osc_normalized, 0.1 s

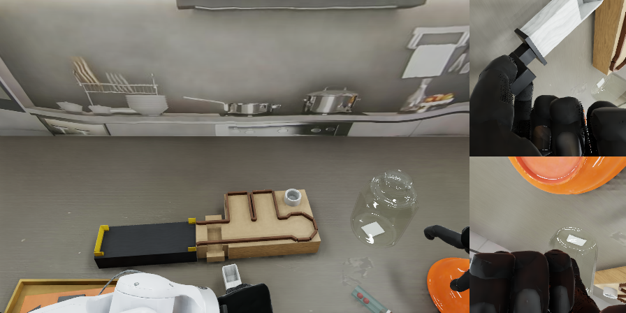R 415 -427 108, 1 18 -98, -100 -1 -1, 80, tips -46 -108 179, -50 -209 178, -13 -137 112, 2 -131 102, 13 -132 90. L 307 -36 58, 8 3 -100, 29 -96 0, 13, tips 6 135 181, 3 165 177, 2 139 117, 13 138 107, 27 128 86. Camera 73 -8 682, 73 0 -68, 1 -100 1

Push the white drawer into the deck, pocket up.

[0.007, 0.037, 0.012, 0.006, -0.006, 0.010, -0.69, 0.000, 0.000, 0.000, 0.000, 0.000, 0.000, 0.000, 0.000, 0.000, 0.000, 0.000, 0.000, 0.000, 0.000, 0.000, 0.023, 0.032, -0.002, 0.009, -0.004, -0.001, 1.00, 0.000, 0.000, 0.000, 0.000, 0.000, 0.000, 0.000, 0.000, 0.000, 0.000, 0.000, 0.000, 0.000, 0.000, 0.000]
